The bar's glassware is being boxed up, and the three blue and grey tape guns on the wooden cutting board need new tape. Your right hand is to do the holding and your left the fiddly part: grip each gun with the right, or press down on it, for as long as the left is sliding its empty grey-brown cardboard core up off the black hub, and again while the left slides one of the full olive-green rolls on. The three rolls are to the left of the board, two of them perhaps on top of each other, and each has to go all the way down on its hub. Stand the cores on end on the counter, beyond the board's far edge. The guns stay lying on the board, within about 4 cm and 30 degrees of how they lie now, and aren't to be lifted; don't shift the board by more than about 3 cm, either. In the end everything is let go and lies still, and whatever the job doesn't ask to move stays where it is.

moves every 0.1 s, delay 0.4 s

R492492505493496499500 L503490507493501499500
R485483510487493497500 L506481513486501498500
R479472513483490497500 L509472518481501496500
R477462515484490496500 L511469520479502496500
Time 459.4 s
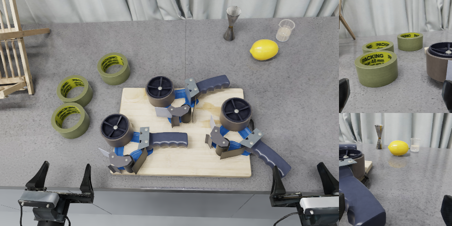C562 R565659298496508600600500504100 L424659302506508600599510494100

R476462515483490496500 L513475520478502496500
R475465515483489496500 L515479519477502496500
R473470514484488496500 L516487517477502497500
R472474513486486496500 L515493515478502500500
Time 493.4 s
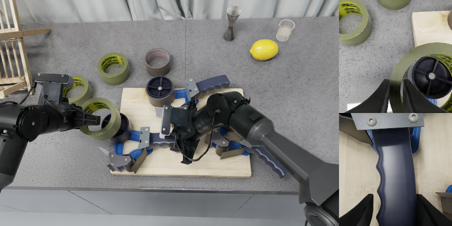C562 R490667318449586503511503599041 L435642328508586550599499485013

L511511508501506501490
L509509508500505501490
L507507507500504501490
L506506506
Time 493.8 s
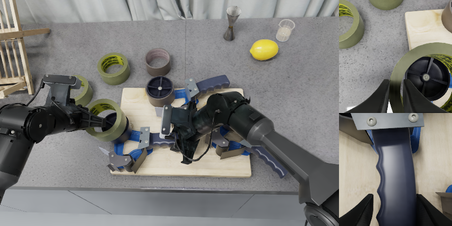C562 R490667318449586503511503599041 L438644328510586550598499481013

L506505506
L505505506
L505505506
L504504505
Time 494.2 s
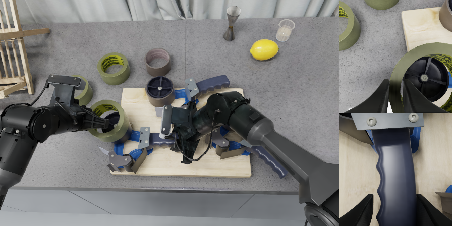C562 R490667318449586503511503599041 L440645329511586550598500479013

L502503503
L501501501
hold
hold
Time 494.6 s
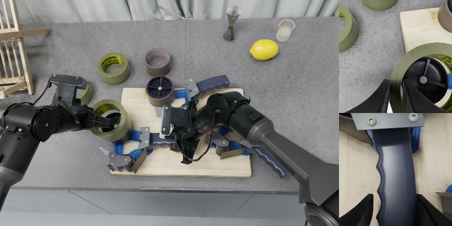C562 R490667318449586503511503599041 L440646330511586550597500478013

hold
L500503499
L501506498
L501506498
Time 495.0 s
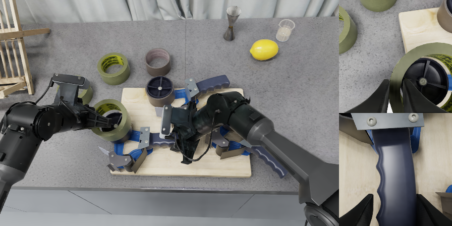C562 R490667318449586503511503599041 L441647330512586550597501476013

L501506498
L500505498
L499504498
L499504500
L500506500
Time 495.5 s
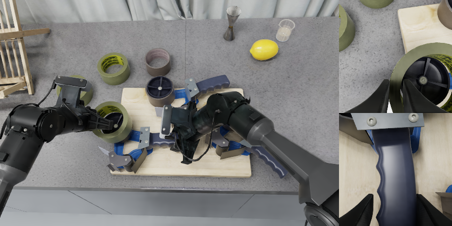C562 R490667318449586503511503599041 L441649330512586549597501476013

L500506500
L500507500
L500509500497499500490
L500509500496499500490
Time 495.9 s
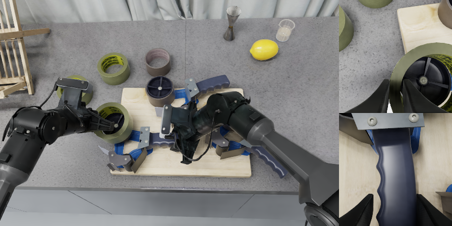C562 R490667318449586503512503599041 L441651330512586550597501476013

L500510500494499501490
L500511500492499501490
L500507499493499501490
L500506499494499501490
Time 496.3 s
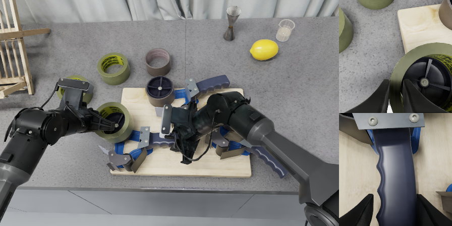C562 R490667317449586503512503599041 L441651331512585551597501476013

L500506499495499500490
L499505498496499500490
L499505498496499500490
L499505498497499500490
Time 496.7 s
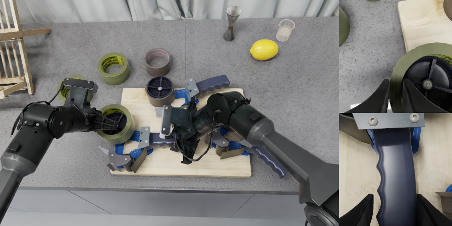C562 R490667318449586503511503599041 L442656332510589545597501476013

L499505498497499500490
L499503497
L499501497
L499500497499499499516
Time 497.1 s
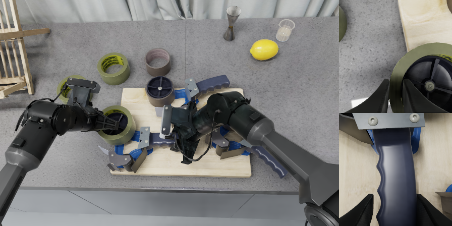C562 R490667318449586503511503599041 L442658332510590543597501476013

L499500497499499499516
L499500497499499500512
L499500497
L499500497
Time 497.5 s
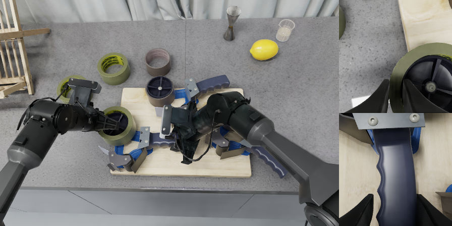C562 R490667318449586503511503599041 L442659332509591541597501476014

L498500497
L498500497
L499500498
hold
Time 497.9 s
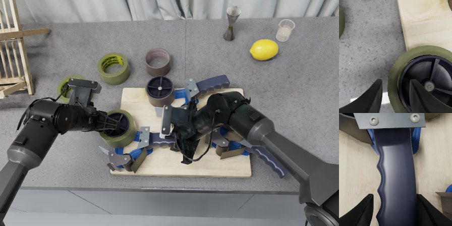C562 R490667318449586503511503599041 L442659332510591541597500476027

hold
hold
hold
R500501500500500500514 L505486503
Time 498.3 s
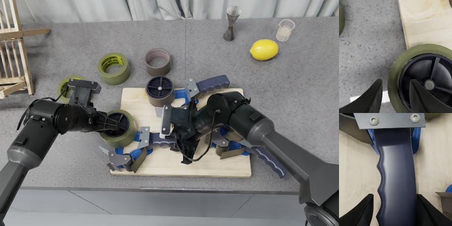C562 R490667318449586503511503599041 L442659332510591540597500477028

R499500500500500500511 L510472505501500500500
R499500500499501500508 L512467507
R502481500501502502500 L520478512502499499524
R506465499503501503500 L528490516503498499524
